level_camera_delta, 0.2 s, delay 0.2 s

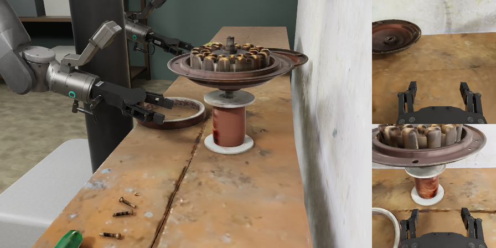R -49 254 676, 94 29 -17, -18 0 -98, 72. L 4 244 1148, 90 31 -32, -33 0 -94, 72. Camera 330, -1 39 92, 100 3 0

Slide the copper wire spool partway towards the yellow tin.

R506505510501501500500 L497506499500500499500
